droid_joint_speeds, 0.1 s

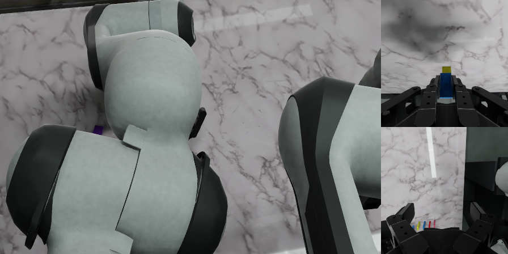R joints -28 -45 24 -154 18 109 29, 318 -223 302, -3 2 -100, -100 2 3, 85. L joints -36 51 23 -83 -27 85 -48, 480 6 57, -71 0 -71, -1 -100 1, 18. Camera 111 25 945, 42 -5 -91, -12 -99 0

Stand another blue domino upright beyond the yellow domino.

[0.00, 0.00, 0.00, 0.00, 0.00, 0.00, 0.00, 0.00, -0.05, 0.03, 0.07, 0.02, -0.05, -0.03, 0.02, 1.00]
